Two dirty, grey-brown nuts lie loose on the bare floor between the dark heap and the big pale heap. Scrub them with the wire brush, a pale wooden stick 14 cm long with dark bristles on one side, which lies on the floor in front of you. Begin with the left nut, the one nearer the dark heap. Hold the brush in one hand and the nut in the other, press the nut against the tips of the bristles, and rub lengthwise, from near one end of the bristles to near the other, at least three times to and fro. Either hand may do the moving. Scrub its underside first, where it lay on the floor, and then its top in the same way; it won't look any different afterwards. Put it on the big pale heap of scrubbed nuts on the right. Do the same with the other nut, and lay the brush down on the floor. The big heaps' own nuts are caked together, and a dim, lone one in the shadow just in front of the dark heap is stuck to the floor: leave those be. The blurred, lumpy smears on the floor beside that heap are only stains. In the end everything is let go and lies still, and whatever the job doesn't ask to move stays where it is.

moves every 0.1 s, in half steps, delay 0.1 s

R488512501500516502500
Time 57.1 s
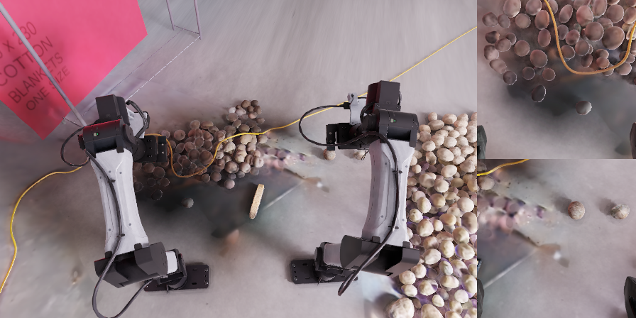C557 R572654367499585552600500502098 L432658358497588546600500507098

R476524503500530504500
R427554496493530507493
R392570488487530509493
R365584483479528512490
R363592481473530513494
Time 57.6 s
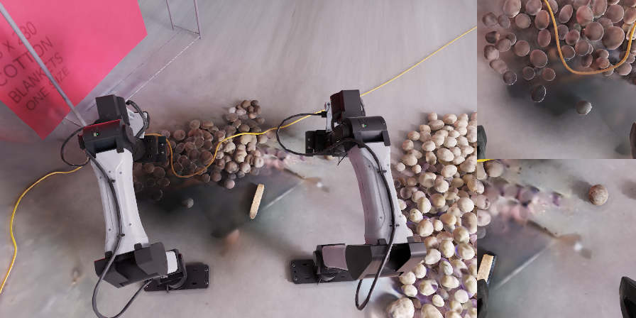C557 R556665365499589545600503497090 L432658358497588546600500507098

R367600484465534512490
R368612486455536511492
R374618490451538509487
R376622490449536510490
R401614495455532509486
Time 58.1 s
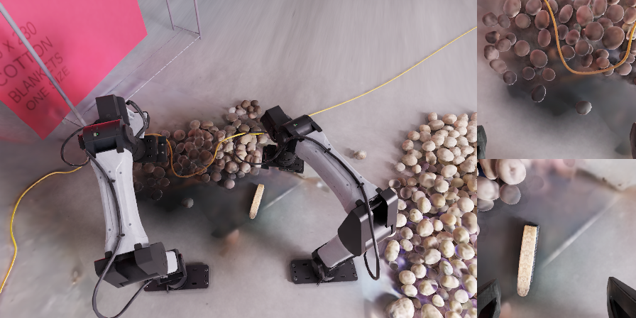C557 R527688362499598519599504485072 L432658358497588546600500507098

R420604501462528506490
R453574497476520505490
R475552491484512502495
R489522487492508503500
R496514486492504499500
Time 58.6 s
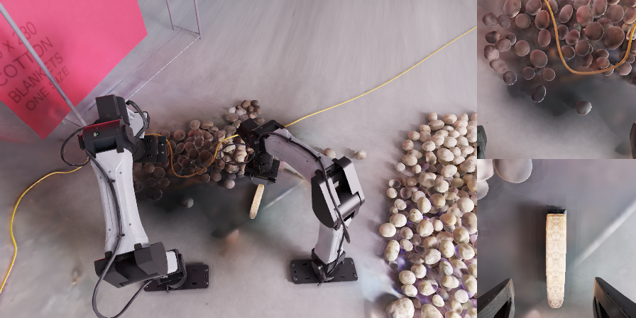C557 R515707362498600500596502473056 L432658358497588546600500507098

R500508486494502499500
R500506486494502497500
R502506486494502497500
R502506486494502497500
R504506485494500497500
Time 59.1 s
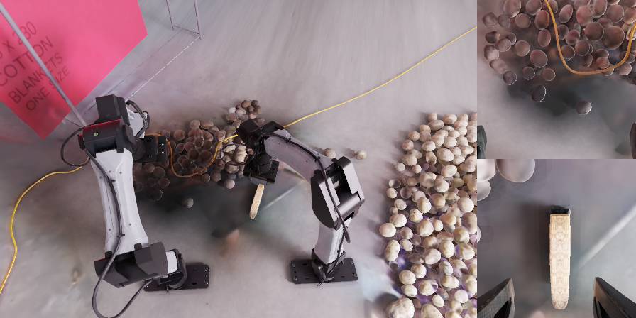C557 R514707362496600500596503471056 L432658358497588546600500507098

R505506487494500497500
R507504489494500497500
R505502491
R504502496
hold
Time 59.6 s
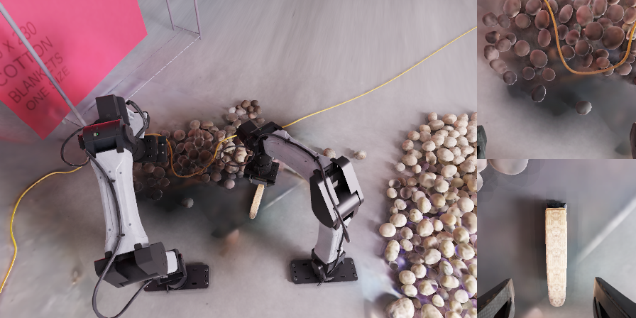C557 R515708361498600497596501471056 L432658358497588546600500507098

hold
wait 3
R492514521510500503500
R484530538519500506500
R488564536519500504500
R495590529514500500500
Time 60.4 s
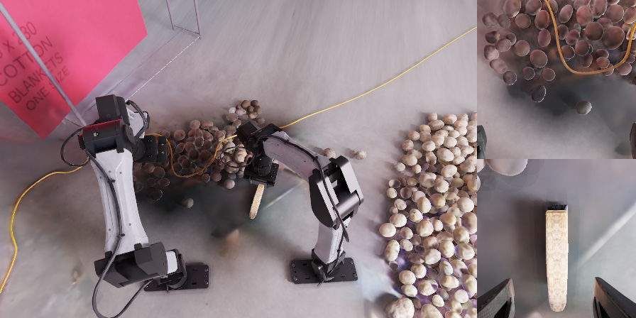C557 R514711361497600498596502471056 L432658358497588546600500507098

R500592520510500499500
R500582518508500499500
R498554520510500501500
R496536521510500501500
R496518521510500501500
